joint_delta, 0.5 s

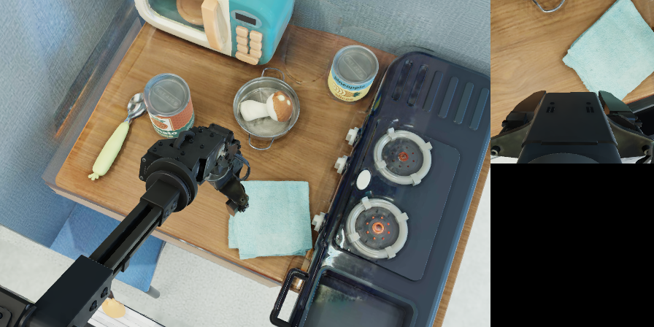R joints 1 -1 34 -1 55 18, 269 2 77, 1 -4 -100, -29 -96 4, 52. Camera 103 -118 771, 29 15 -94, 44 -90 0

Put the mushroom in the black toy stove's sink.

R504559353507589649488
